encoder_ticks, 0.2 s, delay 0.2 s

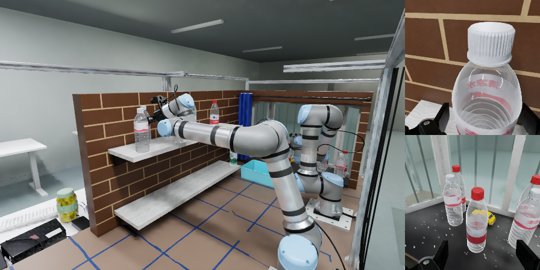R joints 27 -85 140 -210 -90 1, 365 -802 264, 39 -82 -42, -90 -43 0, 87. L joints -86 -112 -65 -29 101 -6, 841 346 573, 87 25 -42, 27 -96 0, 88. Camera -125 1032 774, 61 -76 -22, -78 -62 0
2353,1086,3642,-338,1019,2062,87,1066,774,1305,1718,3194,1982,88

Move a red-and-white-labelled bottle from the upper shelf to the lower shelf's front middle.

2353,1086,3641,-338,1019,2062,87,1067,774,1305,1718,3193,1983,88
